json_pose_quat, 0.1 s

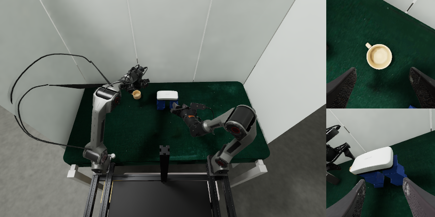R 300 -104 168, 88 33 -34, 16 -88 -45, 60. L 479 163 101, 30 15 -94, 49 -87 2, 84. Camera -242 -12 941, 56 0 -83, 0 -100 0
{"right": {"position": [0.300, -0.104, 0.168], "rotation": [0.240, -0.816, 0.058, -0.522], "gripper": 0.060}, "left": {"position": [0.479, 0.163, 0.101], "rotation": [0.034, -0.952, -0.253, -0.167], "gripper": 0.084}}

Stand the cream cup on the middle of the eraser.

{"right": {"position": [0.300, -0.105, 0.168], "rotation": [0.239, -0.816, 0.058, -0.523]}, "left": {"position": [0.484, 0.171, 0.092], "rotation": [0.045, -0.950, -0.256, -0.172], "gripper": 0.085}}
